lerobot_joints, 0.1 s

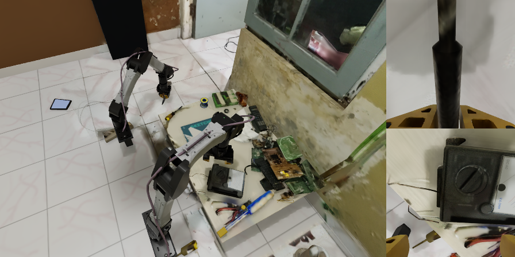R joints 20 109 103 -85 0 -34, 329 -189 164, -2 0 -100, 82 -58 -1, 63. L joints 35 146 94 -41 1 -17, 348 554 -125, -3 -4 -100, 79 -61 0, 13. Camera 55 -517 938, 26 54 -80, 90 -44 0
{"right_j1.pos": 20.2, "right_j2.pos": 108.7, "right_j3.pos": 102.6, "right_j4.pos": -85.0, "right_j5.pos": 0.2, "right_j6.pos": -34.5, "right_grip.pos": 67, "left_j1.pos": 35.2, "left_j2.pos": 145.6, "left_j3.pos": 93.9, "left_j4.pos": -41.4, "left_j5.pos": 1.2, "left_j6.pos": -17.2, "left_grip.pos": 14}

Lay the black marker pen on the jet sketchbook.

{"right_j1.pos": 20.2, "right_j2.pos": 108.7, "right_j3.pos": 102.6, "right_j4.pos": -85.0, "right_j5.pos": 0.2, "right_j6.pos": -34.5, "right_grip.pos": 69, "left_j1.pos": 35.1, "left_j2.pos": 143.6, "left_j3.pos": 93.8, "left_j4.pos": -41.9, "left_j5.pos": 0.3, "left_j6.pos": -17.3, "left_grip.pos": 8}
